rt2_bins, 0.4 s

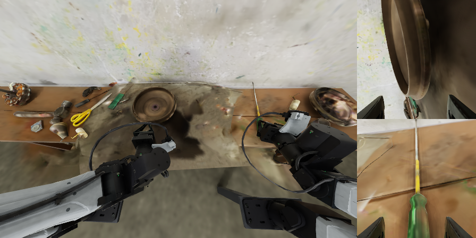R 300 -365 62, 85 -20 -49, -23 -97 0, 56. L 258 133 72, 92 11 -38, -38 -2 -93, 58. Camera 107 4 451, 47 3 -88, 3 -100 -2

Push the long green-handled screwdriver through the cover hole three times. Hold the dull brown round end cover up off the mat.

0 128 128 128 128 128 128 111 129 127 118 128 127 126 100
